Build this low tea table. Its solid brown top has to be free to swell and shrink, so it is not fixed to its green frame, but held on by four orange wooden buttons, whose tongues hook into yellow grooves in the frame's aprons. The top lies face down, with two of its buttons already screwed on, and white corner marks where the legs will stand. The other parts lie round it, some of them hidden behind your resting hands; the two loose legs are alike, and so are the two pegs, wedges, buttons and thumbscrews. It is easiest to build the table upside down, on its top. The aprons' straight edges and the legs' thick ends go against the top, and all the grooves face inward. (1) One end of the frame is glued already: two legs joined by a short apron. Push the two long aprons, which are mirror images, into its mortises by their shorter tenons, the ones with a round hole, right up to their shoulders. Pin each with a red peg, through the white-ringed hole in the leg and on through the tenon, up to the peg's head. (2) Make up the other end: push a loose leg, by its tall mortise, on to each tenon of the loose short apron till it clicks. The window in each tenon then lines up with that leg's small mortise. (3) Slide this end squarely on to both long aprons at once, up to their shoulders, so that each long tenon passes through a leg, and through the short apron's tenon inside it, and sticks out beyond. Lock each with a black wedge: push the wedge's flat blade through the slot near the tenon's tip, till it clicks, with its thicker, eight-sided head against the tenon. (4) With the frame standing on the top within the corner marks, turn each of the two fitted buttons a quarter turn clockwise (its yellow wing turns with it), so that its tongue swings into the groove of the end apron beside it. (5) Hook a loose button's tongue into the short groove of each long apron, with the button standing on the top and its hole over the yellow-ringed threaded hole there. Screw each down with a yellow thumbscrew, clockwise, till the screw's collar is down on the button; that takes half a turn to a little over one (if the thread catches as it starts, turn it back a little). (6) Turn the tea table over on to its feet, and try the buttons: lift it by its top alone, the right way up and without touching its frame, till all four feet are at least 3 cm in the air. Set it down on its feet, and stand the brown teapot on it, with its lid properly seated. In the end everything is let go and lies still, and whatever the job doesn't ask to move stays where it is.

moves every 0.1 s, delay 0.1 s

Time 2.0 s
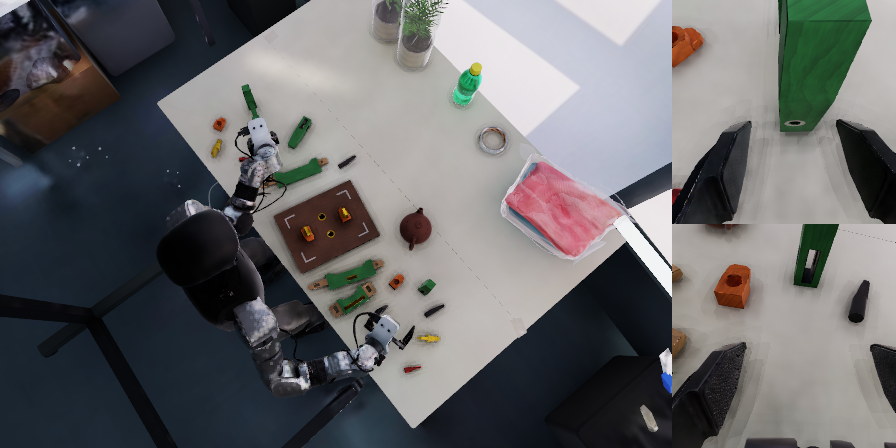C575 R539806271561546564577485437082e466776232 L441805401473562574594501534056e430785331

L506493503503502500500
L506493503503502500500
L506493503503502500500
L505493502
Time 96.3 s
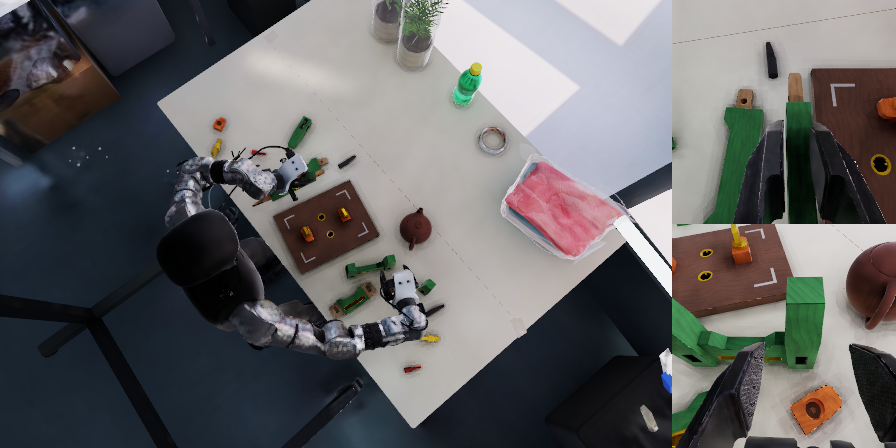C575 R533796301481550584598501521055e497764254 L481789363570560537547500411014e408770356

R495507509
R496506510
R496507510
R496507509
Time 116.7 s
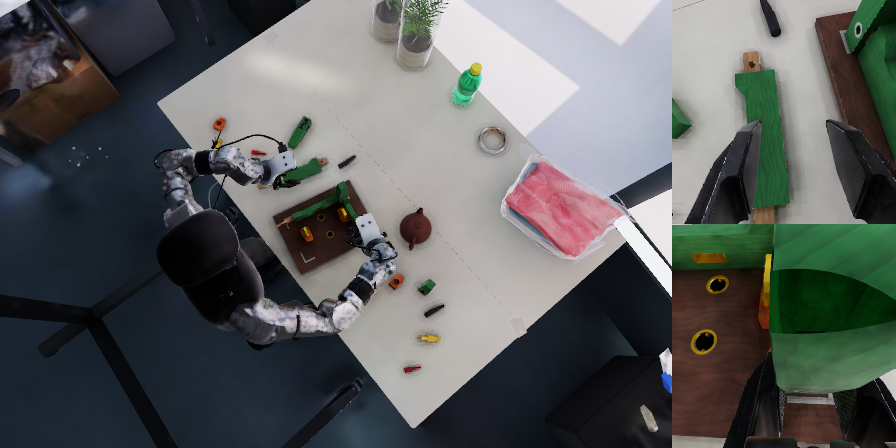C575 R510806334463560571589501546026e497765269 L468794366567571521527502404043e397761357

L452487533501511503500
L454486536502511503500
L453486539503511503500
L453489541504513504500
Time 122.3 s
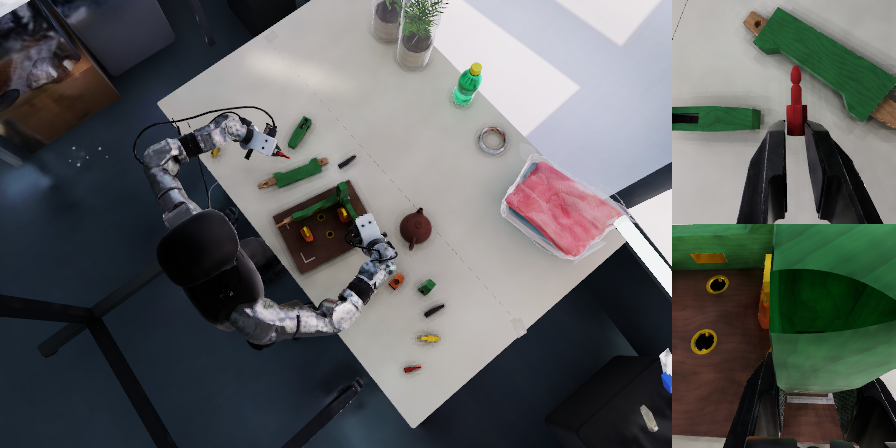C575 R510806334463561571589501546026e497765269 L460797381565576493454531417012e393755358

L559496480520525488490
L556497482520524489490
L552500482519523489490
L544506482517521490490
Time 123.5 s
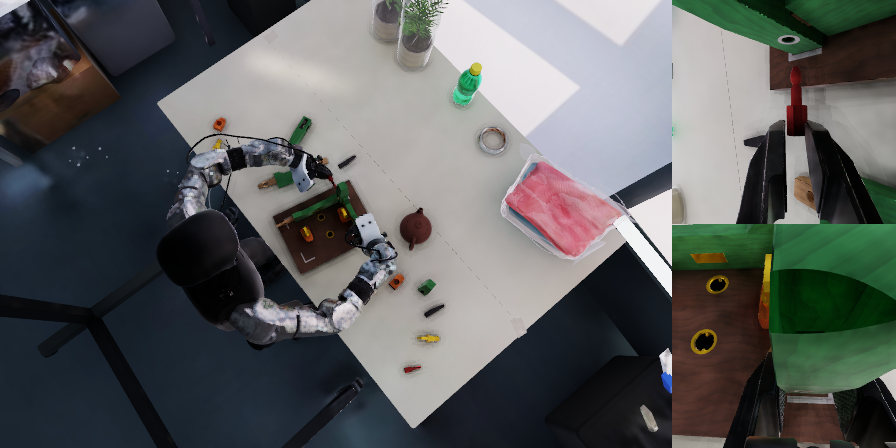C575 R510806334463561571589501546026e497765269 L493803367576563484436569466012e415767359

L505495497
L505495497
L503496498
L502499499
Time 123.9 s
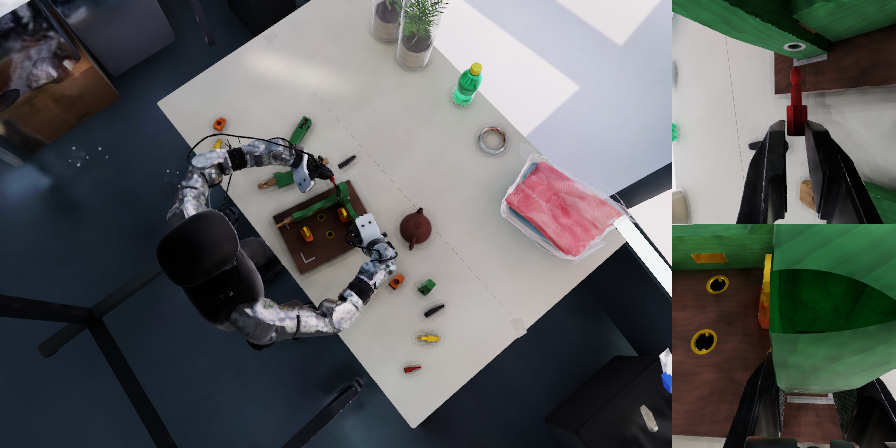C575 R510806334463561571589501546026e497765269 L494802366577562484437570467012e415767359

hold
hold
hold
hold
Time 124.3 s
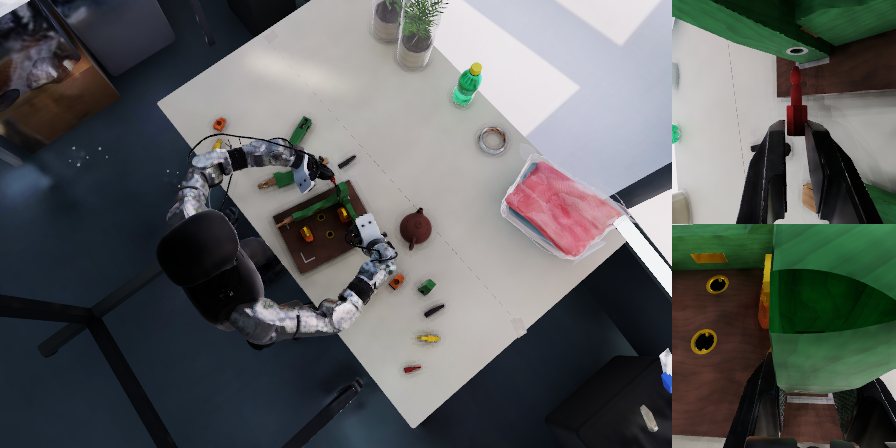C575 R510806334463561571589501546026e497765269 L494802366577561483437570467012e415767359

L500501498
L501501495
L502501493500499500490
L502503492
L501502495
L500502497
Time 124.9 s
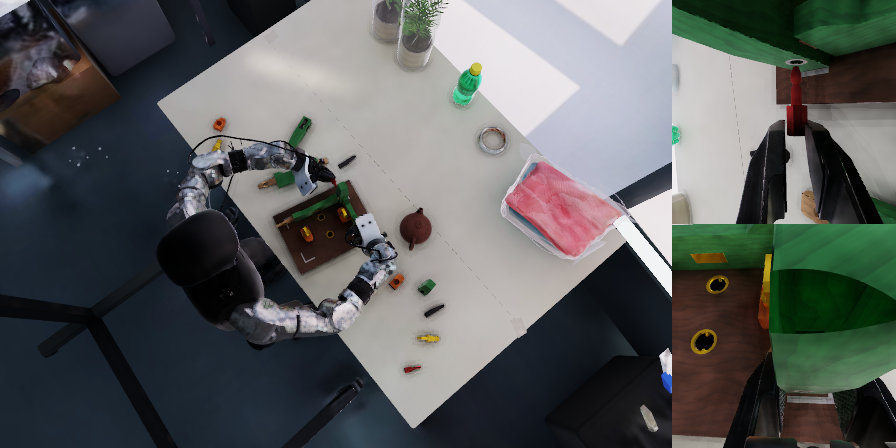C575 R510806334463561571589501546026e497765269 L495802364577561484437571467012e415768358

L499501499
L499502499
L499501499
L499501499
hold
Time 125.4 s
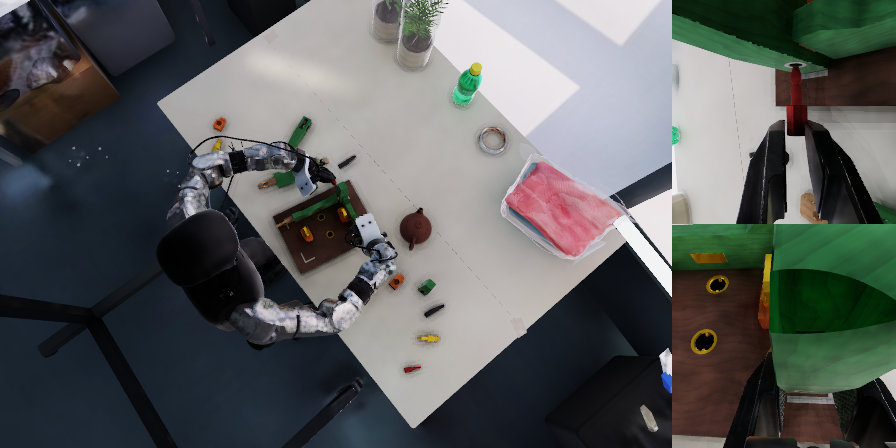C575 R510806334463561571589501546026e497765269 L495802364577561484437571467012e415768358

hold
hold
L499500499
L499499499
L500499499
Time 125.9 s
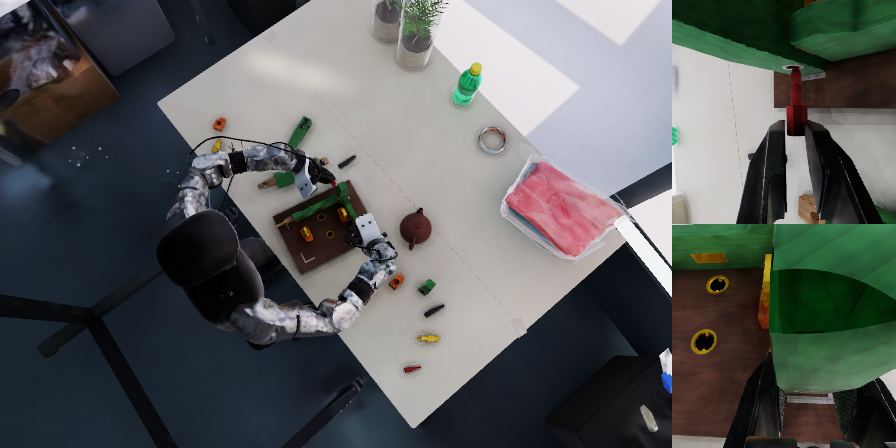C575 R510806334463561571589501546026e497765269 L495803363577561484437570466012e415768358

L502500499
L502501499
L503502498
L503502499
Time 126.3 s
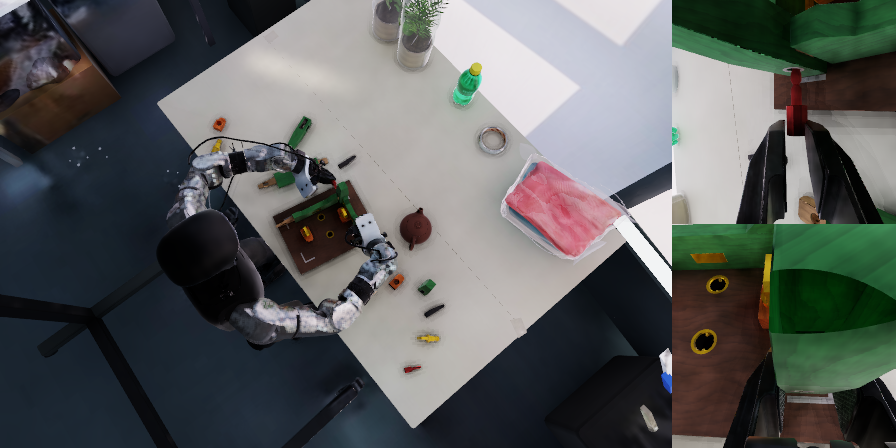C575 R510806334463561571589501546026e497765269 L495803363577561484437570466012e415768358

L503502499
L501501497
L501500495
L501500494
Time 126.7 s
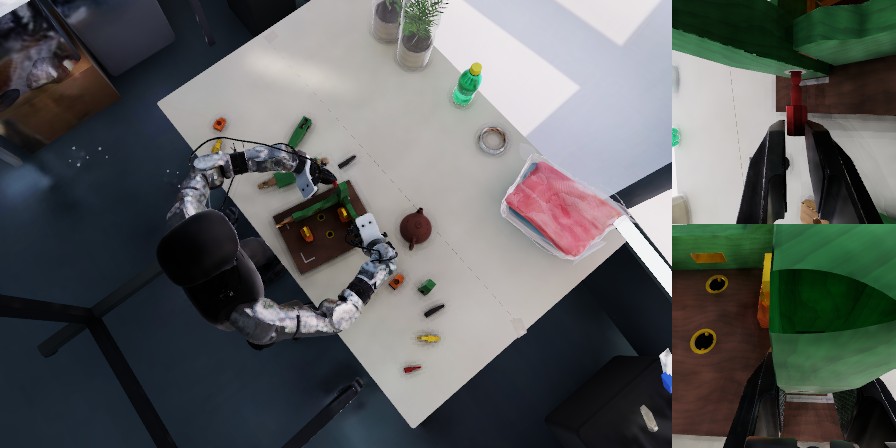C575 R511806334463561571589501545026e497765269 L496803363578561484438571466012e416769358

L502501494
L501501495
L501501496
L500501497
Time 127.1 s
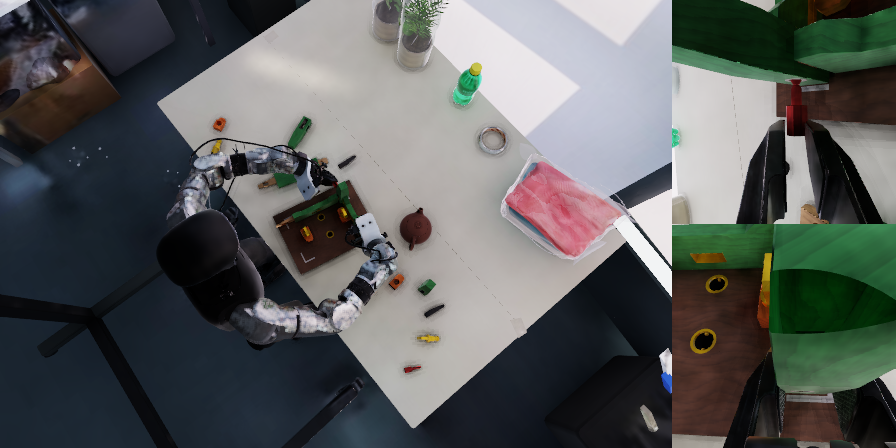C575 R511806334463561571589501545026e497765269 L496802362578561485438571466012e416769358

L500501497
L500501497
L500501497
L500501497
L500501497
L502501494
L504500491501502500490
R499500501 L505500488
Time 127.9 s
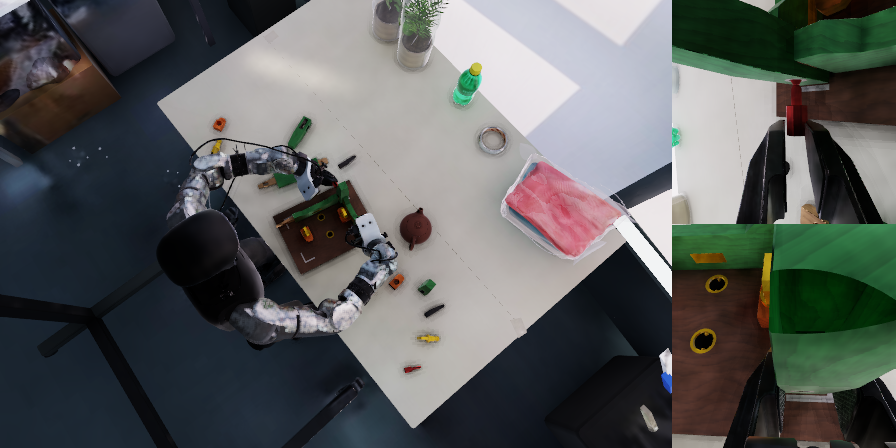C575 R511806334463561571589501545026e497765268 L496802362578561486438571466012e416769358

R498500503 L506500486
R496500505 L506500485
R495501506 L506501484499503500490
R494500507 L506500482498504500490
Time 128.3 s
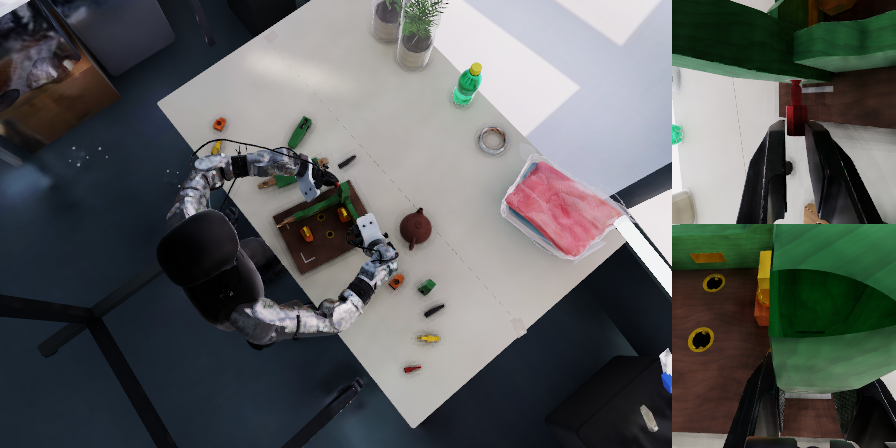C575 R511806333464561571590501544026e497765268 L497802361577562489438571467012e416769357

R493500508 L507499481498504499490
R493500507 L506499481498505499490
R493500507 L505500481498505499490
R492500507 L505500481497506499490
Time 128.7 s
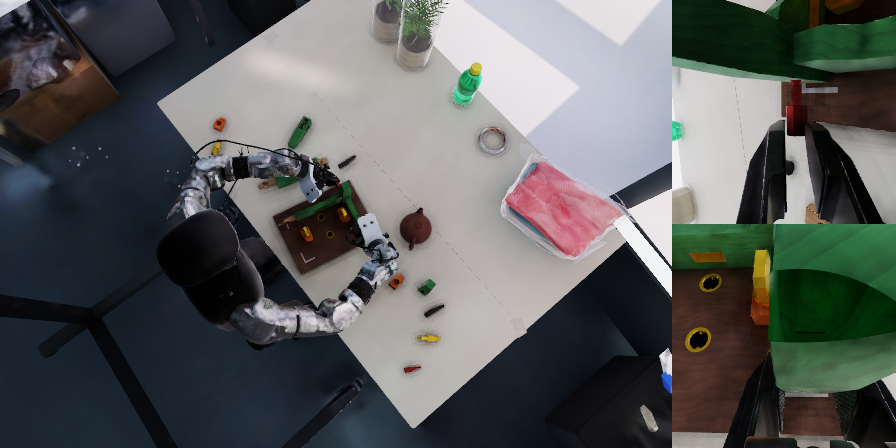C575 R512806333465561571590502543026e497765269 L498802362577563491438571466012e417769357

R492500507 L505500481497506499490
R494500505 L503500483497506499490
R495500502 L502500486497506499490
R496500499 L500500488497506499490
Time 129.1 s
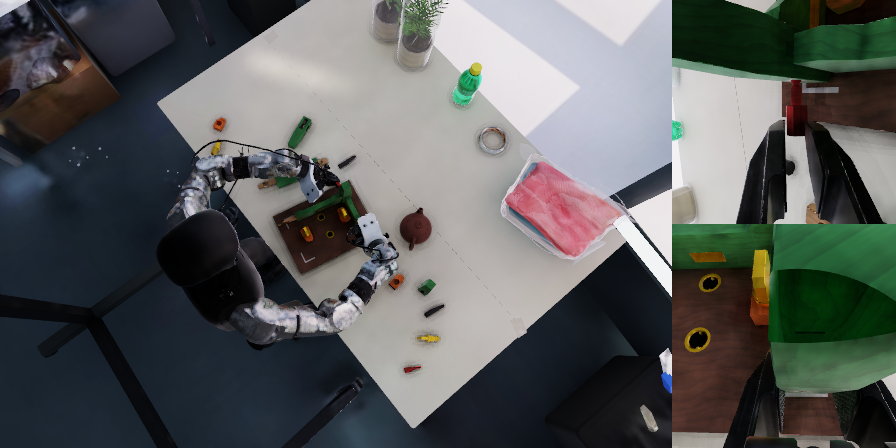C575 R512806333465562571590501543026e497765269 L498802362577563491438571466012e417769357

R495500500 L500500488497506499490
R494500501 L500500487497505499490
R495500502 L501501487497505500490
R495500502 L501501487497505500490
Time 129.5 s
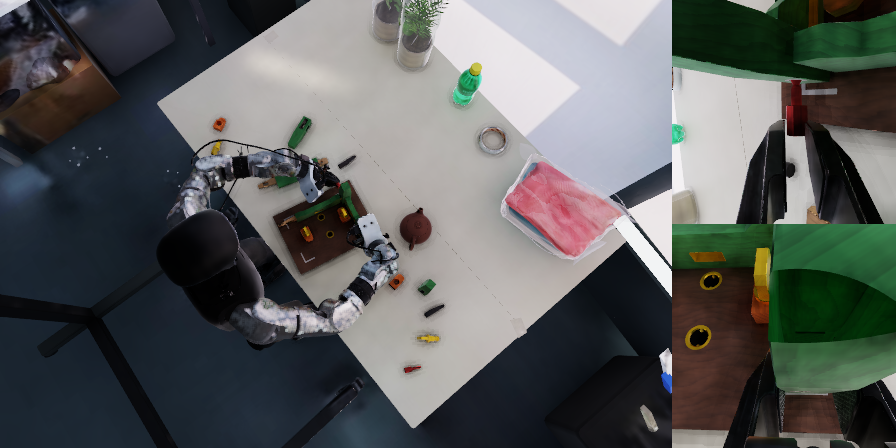C575 R512806333465561571590501544026e497765268 L498802361578562490438572467012e417769357

R495500502 L501501488497505500490
R495500502 L501501488497504500490
R495500502 L501501488497504500490
R495500502 L500500488497504500490
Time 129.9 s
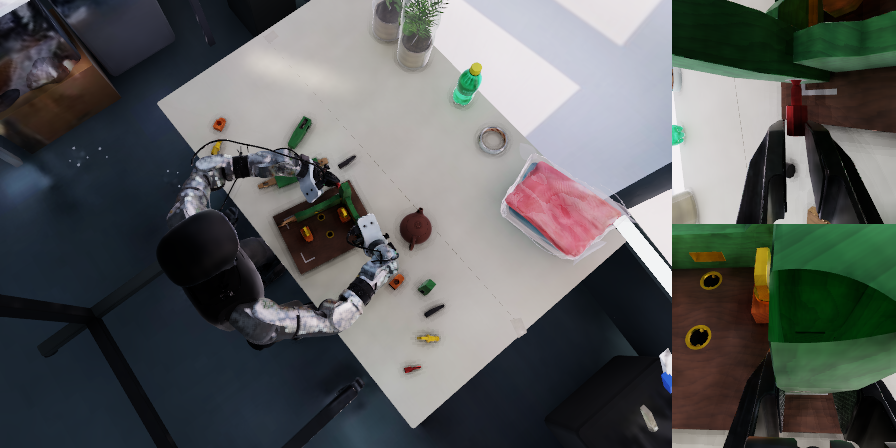C575 R512806333465561571590501544026e497765268 L498802361578562489438572468012e417769357

R495500502 L500501488497504500490
R494500504 L504501486498505499490
R493500506 L509500485498506499490
R492500507 L508501484499506499490
R492500508 L508501482498505499490
R491500509 L507500480498505499490
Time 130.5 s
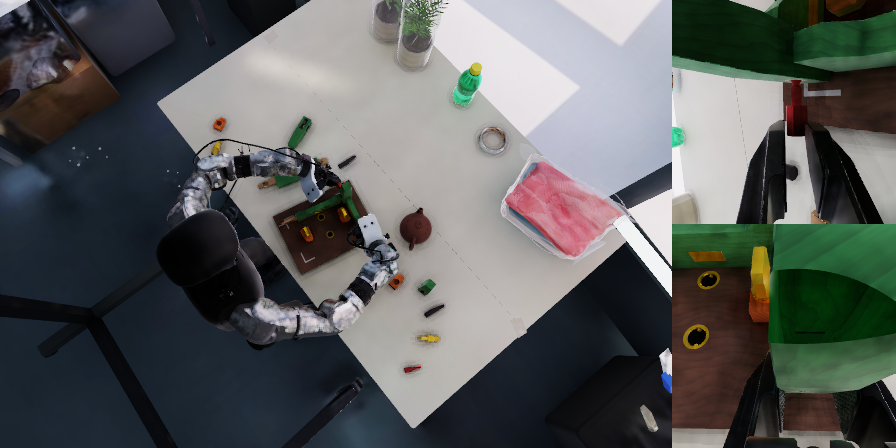C575 R513806333466562571590501543026e497765268 L499802361577563489438572468012e418769357

R489500510 L508499478498505499490
R488500512501497500490 L508499476498506499490
R487500513501496500490 L508499474497506498490
R486500512501496500490 L507499474497507498490
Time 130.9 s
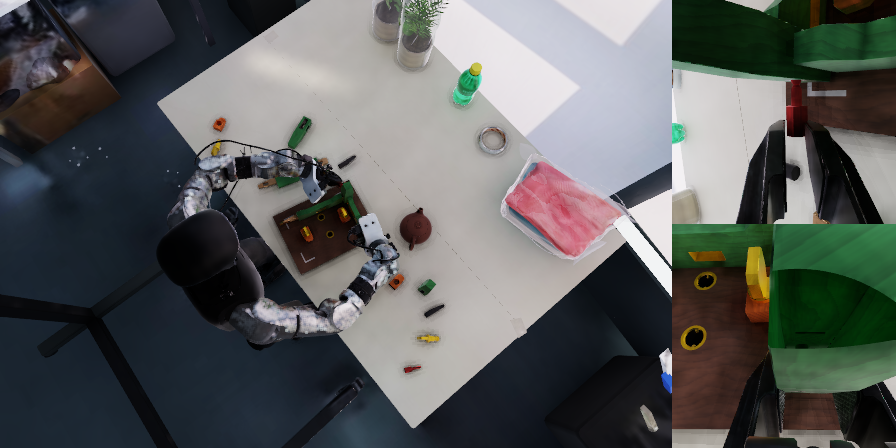C575 R513806333467562571591501542026e497765269 L500802362577563492438572468012e418769357

R486499512502496501490 L506499474496508498490
R486499512503496501490 L506499473496509498490
R486499512503496501490 L506499473496509498490
R487499509503496501490 L504499476496509498490
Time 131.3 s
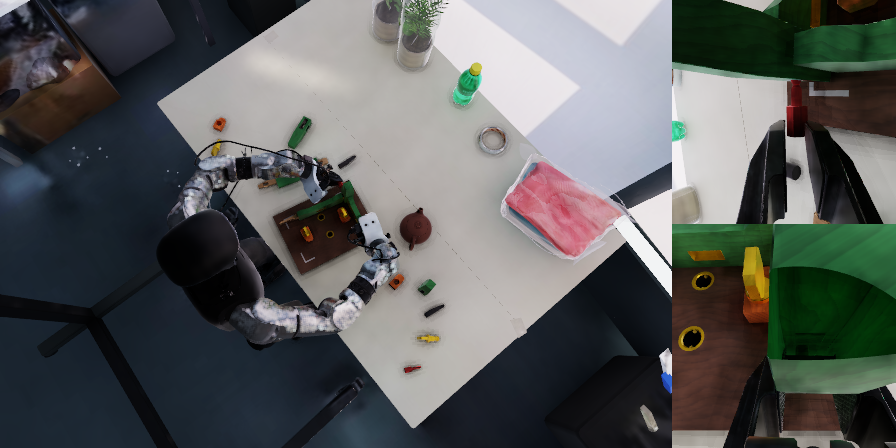C575 R513806334467563570591501541026e497764269 L500802362577563493438572467012e419769357

R488499506502496501490 L503499479496509498490
R489499505502496501490 L503499479496508498490
R489500503502496501490 L502498481496508498490
R491500500502496501490 L500498484496507499490
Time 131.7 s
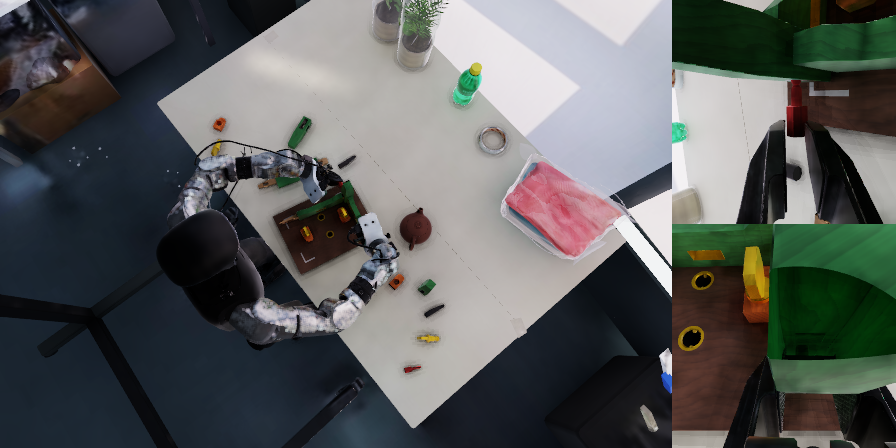C575 R513806333467563571591501542026e497764269 L500802362578562492439572468012e418769357

R492500500502496501490 L500499485496507499490
R491500502502496502490 L501500485496507499490
R491500503502497502490 L502500486496506499490
R492500503501497502490 L502500486497505499490
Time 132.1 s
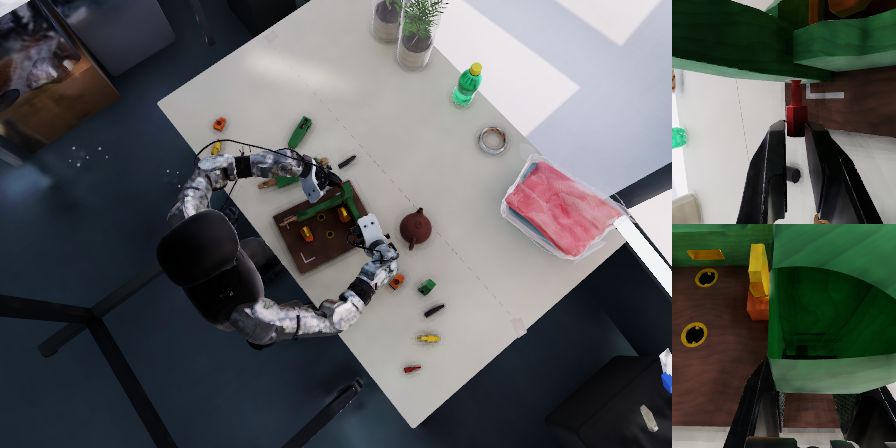C575 R513806333466562571590500543026e497765268 L499802361578562489438572469012e418769357

R491500503501497502490 L501500486497504500490
R491500504501497502490 L502500486497504500490
R491500504501497502490 L502500486497504500490
R492500503501498501490 L502500487497505499490
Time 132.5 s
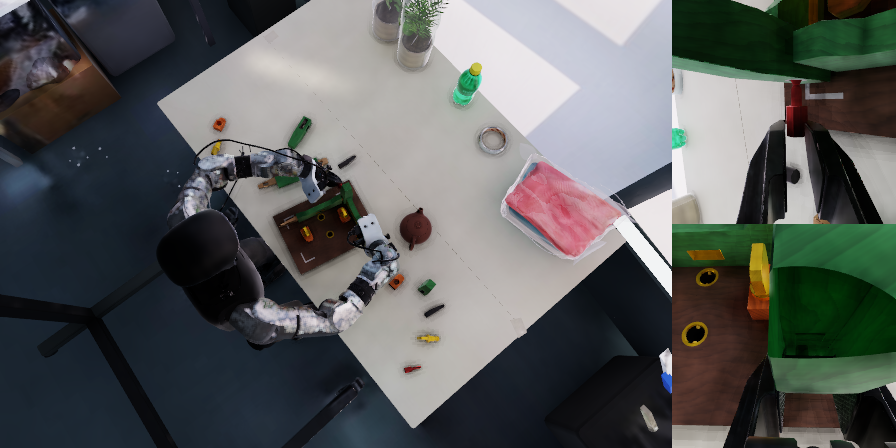C575 R513806333466562570590500543026e497765268 L499802361578562489438572469012e418769357

R492500503501498501490 L502500487497505499490
R491500504502497502490 L502500486497505499490
R491500504502497502490 L502500487497504500490
R492500504502497502490 L502499487497504500490
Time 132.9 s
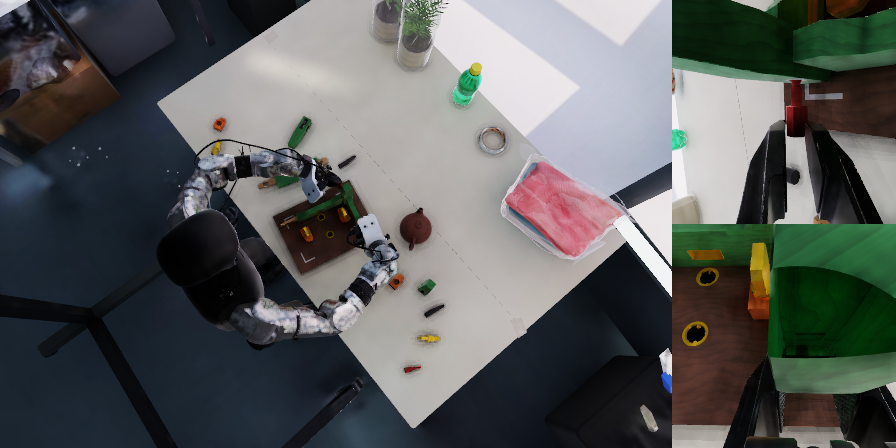C575 R513806333466562570590500543026e497765268 L499802361578562488438572470012e418769357

R492500504 L502499487497504500490
R492500503 L502499487497504499490
R493500503 L502500487497504499490
R492500504 L502499487497504499490
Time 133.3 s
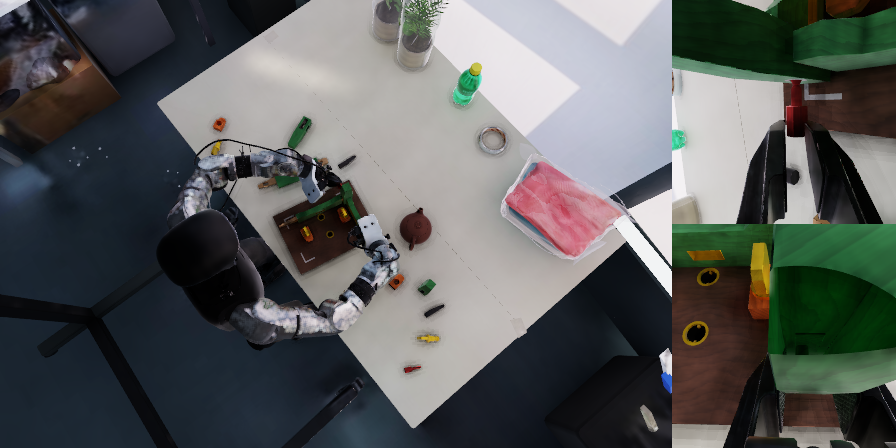C575 R513806333466562571590500543026e497765268 L499802361577562488438572469012e418769357

R492500504 L495500499497504500490
R492500504 L488499512497504500490
R493500504 L469499511492500508490
R494500504 L452499511488494517490
L439497498485491522490
